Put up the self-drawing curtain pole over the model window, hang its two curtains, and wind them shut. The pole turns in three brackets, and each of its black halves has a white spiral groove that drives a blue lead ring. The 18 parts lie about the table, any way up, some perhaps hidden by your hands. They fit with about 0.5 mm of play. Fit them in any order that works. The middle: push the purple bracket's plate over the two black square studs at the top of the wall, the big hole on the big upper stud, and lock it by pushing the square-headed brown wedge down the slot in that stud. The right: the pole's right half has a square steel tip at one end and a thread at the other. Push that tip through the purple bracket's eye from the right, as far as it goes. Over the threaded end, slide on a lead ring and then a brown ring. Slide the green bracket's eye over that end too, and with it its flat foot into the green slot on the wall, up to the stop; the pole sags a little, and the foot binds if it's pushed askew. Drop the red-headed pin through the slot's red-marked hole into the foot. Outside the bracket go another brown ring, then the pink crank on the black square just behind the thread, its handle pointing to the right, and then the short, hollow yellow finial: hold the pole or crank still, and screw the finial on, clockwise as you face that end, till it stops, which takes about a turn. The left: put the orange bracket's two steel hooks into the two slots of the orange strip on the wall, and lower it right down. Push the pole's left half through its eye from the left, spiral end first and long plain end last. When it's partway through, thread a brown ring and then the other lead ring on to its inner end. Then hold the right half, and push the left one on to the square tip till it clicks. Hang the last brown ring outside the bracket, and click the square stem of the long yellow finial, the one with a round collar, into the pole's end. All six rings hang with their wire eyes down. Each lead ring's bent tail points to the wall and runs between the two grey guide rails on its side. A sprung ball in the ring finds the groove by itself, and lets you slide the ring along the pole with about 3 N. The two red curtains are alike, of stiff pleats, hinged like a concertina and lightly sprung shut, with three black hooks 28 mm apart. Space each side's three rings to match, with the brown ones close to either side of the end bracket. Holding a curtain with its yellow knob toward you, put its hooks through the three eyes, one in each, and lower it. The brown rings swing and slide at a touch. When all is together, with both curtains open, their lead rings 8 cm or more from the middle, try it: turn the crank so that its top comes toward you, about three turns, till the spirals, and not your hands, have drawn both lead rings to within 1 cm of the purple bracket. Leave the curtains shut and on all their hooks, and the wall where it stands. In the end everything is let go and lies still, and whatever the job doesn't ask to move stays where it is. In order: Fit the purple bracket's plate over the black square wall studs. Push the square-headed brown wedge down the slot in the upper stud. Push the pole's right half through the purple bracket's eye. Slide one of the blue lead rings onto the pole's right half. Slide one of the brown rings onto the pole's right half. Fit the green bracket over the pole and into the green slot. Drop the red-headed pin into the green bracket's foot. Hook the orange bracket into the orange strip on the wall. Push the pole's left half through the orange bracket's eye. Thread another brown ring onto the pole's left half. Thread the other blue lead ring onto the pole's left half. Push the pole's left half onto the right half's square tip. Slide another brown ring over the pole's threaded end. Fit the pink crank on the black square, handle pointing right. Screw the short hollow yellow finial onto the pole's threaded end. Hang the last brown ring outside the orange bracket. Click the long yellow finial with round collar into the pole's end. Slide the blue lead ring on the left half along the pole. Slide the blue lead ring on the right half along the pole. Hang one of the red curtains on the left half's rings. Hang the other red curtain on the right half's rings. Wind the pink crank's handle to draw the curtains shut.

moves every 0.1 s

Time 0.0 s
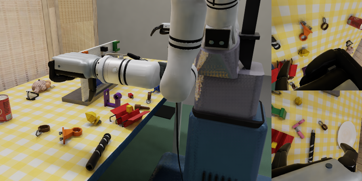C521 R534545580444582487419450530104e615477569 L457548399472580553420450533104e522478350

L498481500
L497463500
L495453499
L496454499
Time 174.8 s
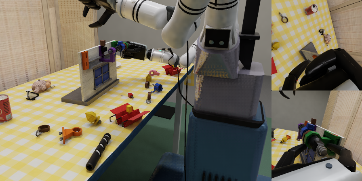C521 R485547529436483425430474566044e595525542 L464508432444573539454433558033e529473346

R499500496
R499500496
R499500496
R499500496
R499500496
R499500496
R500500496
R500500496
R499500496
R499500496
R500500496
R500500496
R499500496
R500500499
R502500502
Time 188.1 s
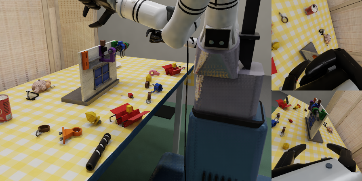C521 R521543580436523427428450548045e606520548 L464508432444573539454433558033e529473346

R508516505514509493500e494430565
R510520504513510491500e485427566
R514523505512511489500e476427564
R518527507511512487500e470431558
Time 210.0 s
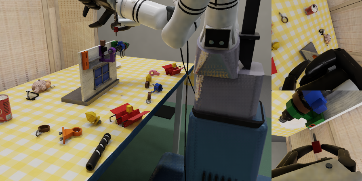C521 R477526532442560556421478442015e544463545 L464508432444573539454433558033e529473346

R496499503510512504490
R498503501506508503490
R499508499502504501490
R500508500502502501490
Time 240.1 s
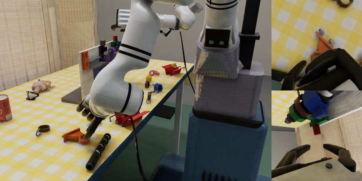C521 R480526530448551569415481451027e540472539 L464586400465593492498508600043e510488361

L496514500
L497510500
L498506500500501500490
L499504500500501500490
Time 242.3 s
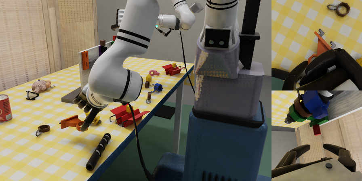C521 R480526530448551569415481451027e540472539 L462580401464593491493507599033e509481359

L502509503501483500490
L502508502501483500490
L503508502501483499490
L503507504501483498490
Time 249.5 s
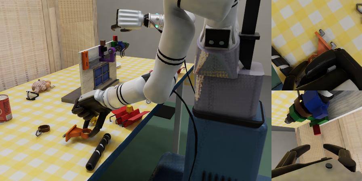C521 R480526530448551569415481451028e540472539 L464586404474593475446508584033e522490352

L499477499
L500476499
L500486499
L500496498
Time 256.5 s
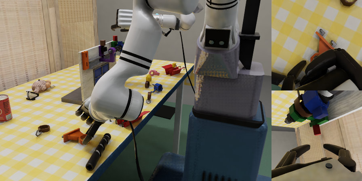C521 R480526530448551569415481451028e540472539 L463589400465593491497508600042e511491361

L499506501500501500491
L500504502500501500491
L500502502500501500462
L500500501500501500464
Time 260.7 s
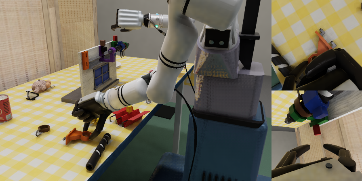C521 R480526530448551569415481451028e540472539 L464590404476593472443510582033e525493352

L499502502
hold
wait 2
L500500501500500500514
L501500500500500500507
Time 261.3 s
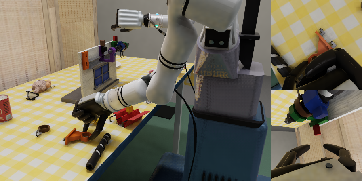C521 R480526530448551569415481451028e540472539 L464590404476593472443510582033e525494353

L501499500500500500515
L501498500500500500512
L500499500500500500507
L500500499
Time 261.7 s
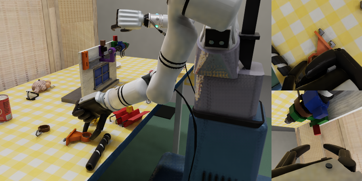C521 R480526530448551569415481451028e540472539 L464590405476593472444510582038e525493352

L502494500
L503489502
L505479505
L507472507
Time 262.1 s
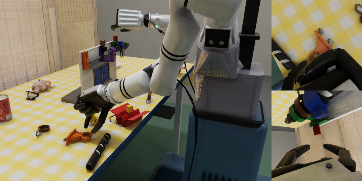C521 R480526530448551569415481451028e540472539 L465583407475593472444510582038e525490351

L505481505
L502494500
L501500498
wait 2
L501503499497497506507
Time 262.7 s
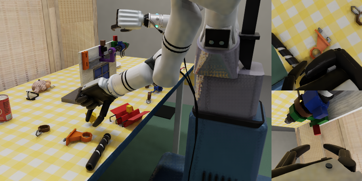C521 R480526530448551569415481451028e540472539 L466580407473592471443509582039e526489351

L502506500494494512507
L508508504494491512506
L507506505494491512505
L505504504498494506500
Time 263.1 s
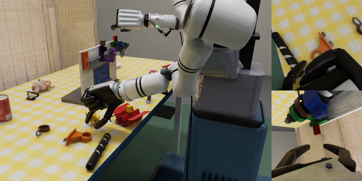C521 R480526530448551569415481451028e540472539 L467582408462583459434507575042e532503354

L503502503
hold
hold
hold
L497507496
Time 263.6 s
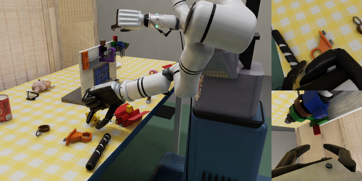C521 R480526530448551569415481451029e540472539 L467582408462583459433506574042e532505355

L494514493
L492516492
L493514494
L494511496
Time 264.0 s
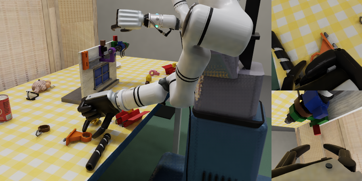C521 R480526530448551569415481451029e540472539 L465588404462583458433506574042e532506356

L496509498
L498506500500501500491
L499503500500501500491
L500501501500501500461
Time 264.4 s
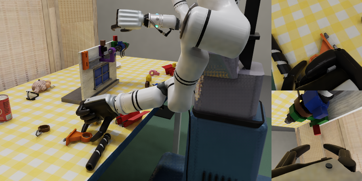C521 R480526530448551569415481451029e540472539 L464590403462582459433506574037e531507357

L500501501500501500464
L500501501500501500472
L500501501500500500472
L500501501500500500472
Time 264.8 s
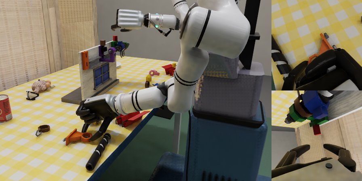C521 R480526530448551569415481451029e540472539 L464590404461582459433506574034e531507357

L500497501
L500494500
L500486500
L500480499
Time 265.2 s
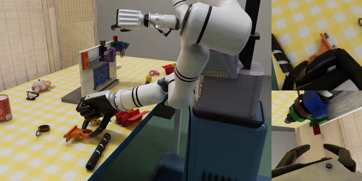C521 R480526530448551569415481451029e540472539 L464586404461582459433506574034e531505356

L500477499
L499476499
L499485499
L499495499
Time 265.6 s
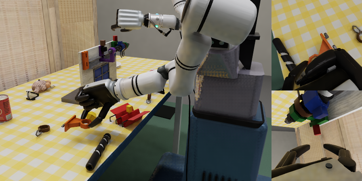C521 R480526530448551569415481451029e540472539 L464579404461583459433505574034e531500353

hold
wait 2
L501496510507501498490
L502491521515502496490
L502487527518503495490
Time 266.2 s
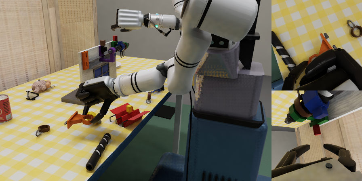C521 R480526530448551569415481451029e540472539 L465577410465590473434497575034e530498352

L502487527517504495490
L502486527516504496490
L502485527517503495490
L502485527517503494490
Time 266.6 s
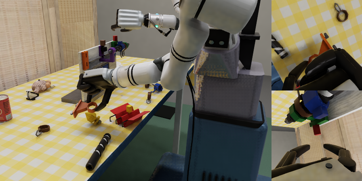C521 R480526530448551569415481451029e540472539 L466572421473596499435483574034e529494351

L501484527516504495490
L502484527517504495490
L502484526516503495490
L502483525516503494490
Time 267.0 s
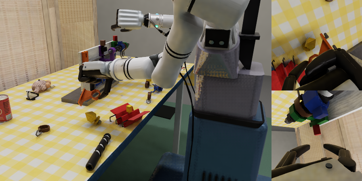C521 R480526530448551569415481451029e540472539 L468565432484595525435470570034e526492351

L502481526517503494490
L500481525516503495490
L501481525516504494490
L502481525516504494490
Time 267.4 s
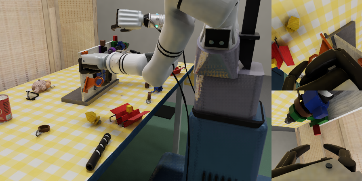C521 R480526530448551569415481451029e540472539 L469558443496587550434460564034e522492353

L502481524516503494490
L503480525517503493490
L504479525517504493490
L504479525516504494490
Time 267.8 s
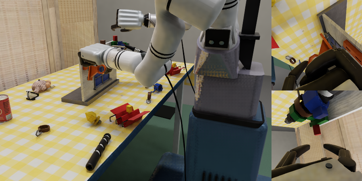C521 R480526530448551569415481451029e540472539 L470549452507571570431453555034e519493356

L503480524516504493490
L504479524517504492490
L504479524516504493490
L503487515509503497490
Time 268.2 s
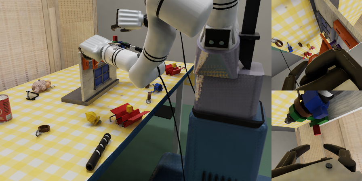C521 R480526530448551569415481451029e540472539 L472541461518553583428449548034e516496359

L501496506
hold
hold
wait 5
L495500501
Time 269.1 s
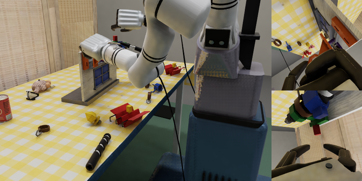C521 R480526530448551569415481451029e540472539 L471541462519552584429449548034e515496360

L490500503
L492500502
L494501502
L493501502
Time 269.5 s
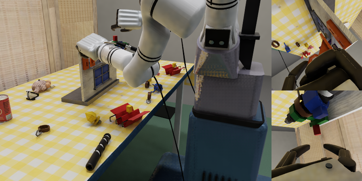C521 R480526530448551569415481451029e540472539 L468541463519552584429448548034e513496362

L492501502
L494501501
L496501501
L497501501
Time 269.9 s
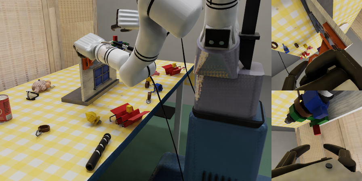C521 R480526530448551569415481451029e540472539 L466541464519552584429448548034e512496363

L497501501
L497501501
L497501501
L497501501
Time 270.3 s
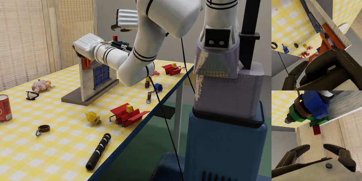C521 R480526530448551569415481451029e540472539 L466541464519552584429448548034e512496363

L498500500
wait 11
L500500499
L501500498
L502500497
L504500497
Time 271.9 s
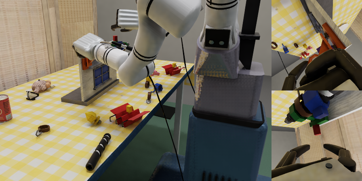C521 R480526530448551569415481451029e540472539 L466541464519552584429448548034e512496363

L504501499
L503501501
L501501501
L499501501
